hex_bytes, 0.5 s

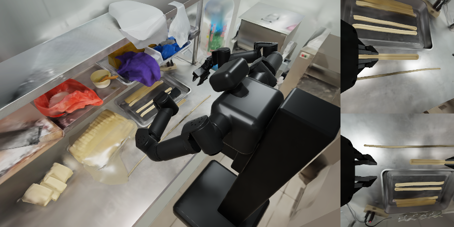R 184 1033 1132, -34 94 9, -68 -31 66, 35. L -21 1082 892, 14 93 35, 70 16 -69, 12. Camera 1171, 0 78 63, 100 0 0

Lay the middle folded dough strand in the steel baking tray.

800800800800800800AC59774F992B9067FB84AEEE
